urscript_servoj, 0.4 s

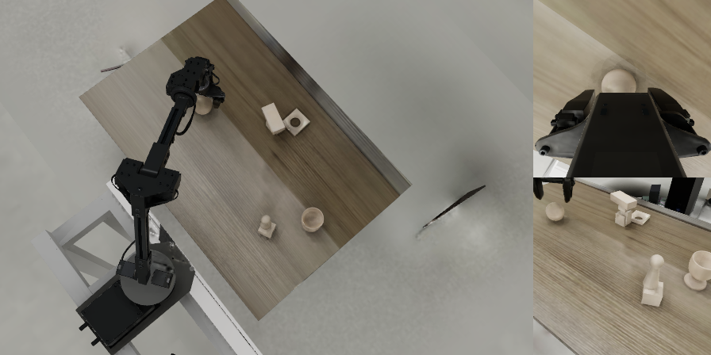R joints 33 27 -8 1 71 1, 329 221 64, 0 2 -100, 53 -85 -1, 51. Camera 95 -251 1396, 16 18 -97, 75 -66 0
servoj([0.5790, 0.4693, -0.1439, 0.0230, 1.2356, 0.0088])
rq_move(0)

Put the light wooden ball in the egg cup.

servoj([0.5879, 0.4673, -0.1132, 0.0160, 1.1922, 0.0089])
